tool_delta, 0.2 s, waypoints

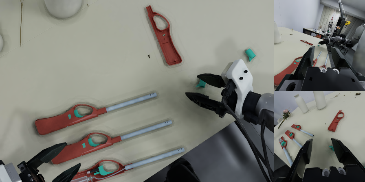R 122 779 188, -83 38 41, 54 36 76, 47. L -118 680 39, 79 -9 61, 57 -28 -77, 43. Camera 827, 0 97 22, 100 0 0

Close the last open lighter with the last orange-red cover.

R509512513479495507501 L521509502503524493501
